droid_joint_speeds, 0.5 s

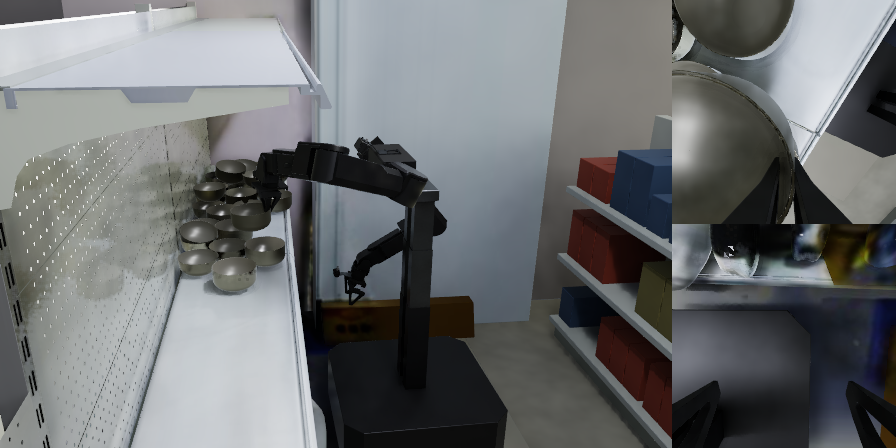R joints 40 5 -1 -99 -4 0 39, 214 -232 -362, 35 0 -94, 0 -100 1, 99. L joints 116 -38 -110 103 106 -5 -73, 539 129 151, 11 -13 -99, -91 -42 -4, 10. Torso joints 120. Base. Camera 565 2039 795, -12 -93 -34, -99 13 0

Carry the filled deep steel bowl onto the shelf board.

[0.00, 0.00, 0.00, 0.00, 0.00, 0.00, 0.00, 0.01, 0.06, -0.18, -0.12, -0.06, -0.04, -0.24, -0.01, 1.00, 0.000, 0.000, 0.000, 0.004]
